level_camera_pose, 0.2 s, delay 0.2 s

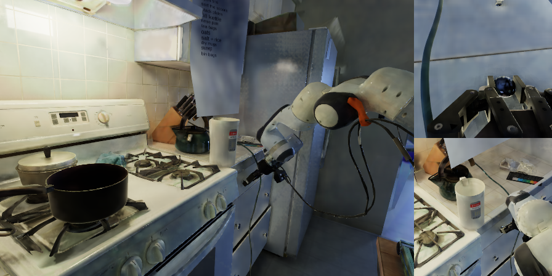R 237 462 1110, -57 78 25, -53 -12 -84, 32. Camera 514, 1 21 98, 100 -7 0
R559615528443578525447488416032

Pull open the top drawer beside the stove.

R575615517443578525447488416000
